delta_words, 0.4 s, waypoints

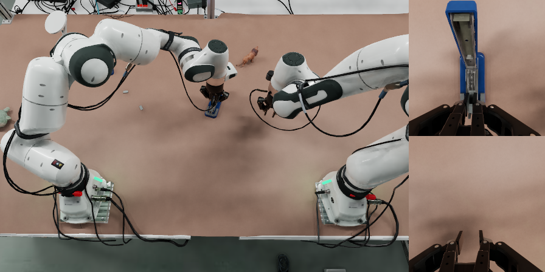R 277 1044 584, 0 100 0, 95 0 -30, 32. L 35 1086 670, -1 100 -5, 94 -1 -33, 10. Camera 1137, -1 91 42, 100 1 0

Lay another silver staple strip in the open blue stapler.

R right 0 tipaway 0 open 1 L up 3 tipaway 0 close 10
